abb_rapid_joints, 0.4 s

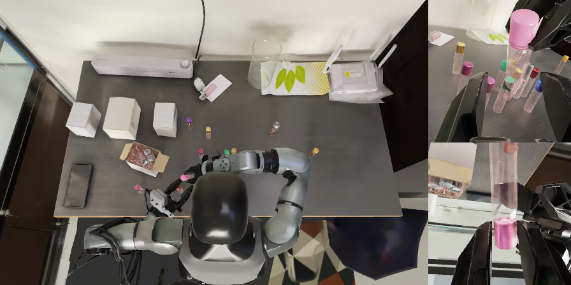R joints -95 -35 56 -26 -99 -56 -2, 172 113 184, -6 72 -69, -99 -14 -6, 18. L joints 5 85 -70 -23 -35 -73 16, 158 120 146, 80 -60 5, -58 -76 30, 41. Camera -31 16 1053, 35 2 -94, 4 -100 -1
T_ROB_R: MoveAbsJ [-94.8,-35.0,56.3,-26.3,-98.8,-56.0,-2.2], vmax, fine, tool0;
T_ROB_R: g_MoveTo 17.5;
T_ROB_L: MoveAbsJ [4.7,84.7,-70.0,-22.7,-35.2,-73.3,16.0], vmax, fine, tool0;
T_ROB_L: g_MoveTo 41.5;

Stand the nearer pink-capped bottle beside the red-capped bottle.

T_ROB_R: MoveAbsJ [-95.0,-35.0,56.2,-25.8,-99.5,-55.7,-2.0], vmax, fine, tool0;
T_ROB_R: g_MoveTo 11.7;
T_ROB_L: MoveAbsJ [3.6,83.4,-69.6,-25.1,-34.6,-69.2,17.6], vmax, fine, tool0;
T_ROB_L: g_MoveTo 41.9;
